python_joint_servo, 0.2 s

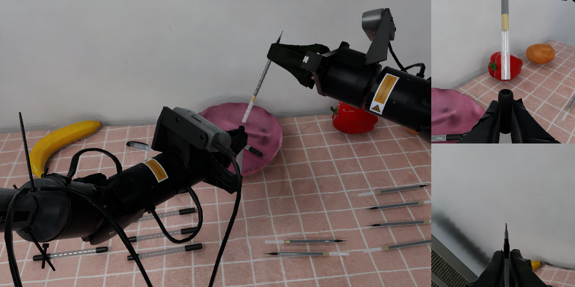R joints 14 104 -62 -50 -53 76, 456 -50 287, 63 77 3, 61 -47 -63, 4. L joints -23 106 -48 34 -49 -26, 401 15 181, 64 -75 -18, -75 -66 7, 8. Camera 22 23 557, 70 4 -71, -1 -100 -7
right.servo_j([0.237, 1.814, -1.087, -0.866, -0.919, 1.330])
right.gripper.move(0.004)
left.servo_j([-0.402, 1.849, -0.843, 0.599, -0.855, -0.448])
left.gripper.move(0.008)

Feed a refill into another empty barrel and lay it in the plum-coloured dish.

right.servo_j([0.251, 1.815, -1.069, -0.842, -0.924, 1.303])
right.gripper.move(0.000)
left.gripper.move(0.000)
